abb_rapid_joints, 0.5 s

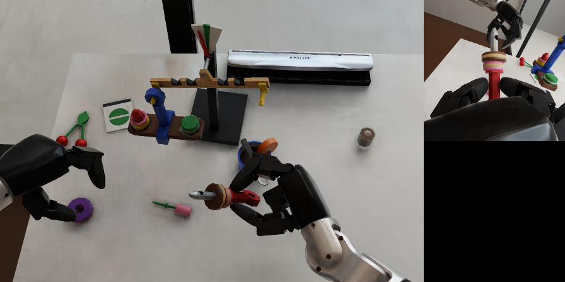R joints -12 -46 44 -12 19 0 -28, 260 -40 97, 9 96 -26, 95 0 32, 14, tips -12 67 124, -12 90 121, -48 37 56. L joints -20 51 -10 26 18 -46 -20, 276 174 74, -30 -53 -79, 71 -68 19, 45, tips 25 58 123, 28 112 129, 51 42 48. Camera -3 -26 708, 50 2 -87, -2 -100 -4
T_ROB_R: MoveAbsJ [-12.4,-45.7,44.0,-12.5,18.8,0.5,-28.2], vmax, fine, tool0;
T_ROB_R: g_MoveTo 14.4;
T_ROB_R: Set_thumb [-12.3,67.2,123.7];
T_ROB_R: Set_index [-11.9,89.9,121.4];
T_ROB_R: Set_middle [-48.0,36.6,56.2];
T_ROB_L: MoveAbsJ [-19.8,50.7,-10.2,26.3,18.0,-45.6,-20.0], vmax, fine, tool0;
T_ROB_L: g_MoveTo 44.7;
T_ROB_L: Set_thumb [25.5,58.2,122.8];
T_ROB_L: Set_index [27.9,111.8,128.7];
T_ROB_L: Set_middle [50.8,42.5,47.7];

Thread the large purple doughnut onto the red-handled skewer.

T_ROB_R: g_MoveTo 0.0;
T_ROB_R: Set_thumb [-12.2,67.4,123.6];
T_ROB_R: Set_index [-12.0,90.1,121.4];
T_ROB_L: MoveAbsJ [-25.6,51.3,-13.3,34.4,24.9,-47.3,-20.3], vmax, fine, tool0;
T_ROB_L: g_MoveTo 51.7;
T_ROB_L: Set_thumb [25.2,59.0,122.8];
T_ROB_L: Set_index [27.7,111.0,128.6];
T_ROB_L: Set_middle [50.8,42.5,47.5];
